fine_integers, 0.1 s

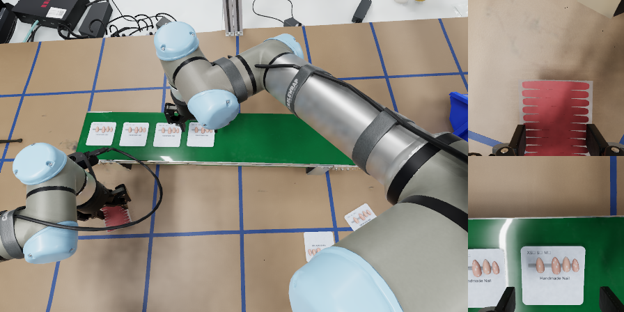R 567 96 111, 0 1 -100, -8 -100 -1, 82. L 372 331 46, 0 -1 -100, 39 -92 1, 60. Camera 173 -22 811, 41 4 -91, -2 -100 -5
56665,9618,11084,-31342,1182,-35,8219,37182,33089,4584,30725,6249,-51,5956

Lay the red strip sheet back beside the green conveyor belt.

56665,9620,11094,-31343,1180,-36,8274,39084,44332,4271,28865,12424,-13,4904
